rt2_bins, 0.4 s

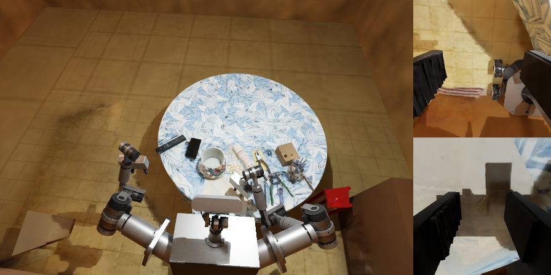R 271 -144 52, 2 -1 -100, -68 -73 -1, 42. L 339 453 136, -2 2 -100, 0 -100 -2, 72. Camera -123 20 1351, 51 3 -86, 6 -100 -1

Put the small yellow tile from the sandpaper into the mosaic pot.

0 127 135 107 128 125 113 111 128 128 128 128 128 128 3
